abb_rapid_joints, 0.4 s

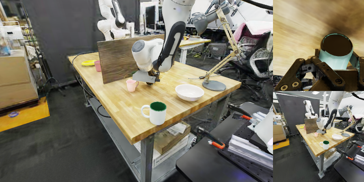R joints 21 48 -19 -103 -56 153 119, 679 -30 35, 30 -54 -79, 87 50 0, 65. Camera 15 567 439, 71 -50 -49, -59 -81 -2
MoveAbsJ [21.0,47.9,-18.5,-103.5,-55.8,153.2,118.5], vmax, fine, tool0;
g_MoveTo 64.8;

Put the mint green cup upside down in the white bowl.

MoveAbsJ [16.7,38.3,-13.7,-109.0,-49.4,147.8,103.7], vmax, fine, tool0;
g_MoveTo 25.4;
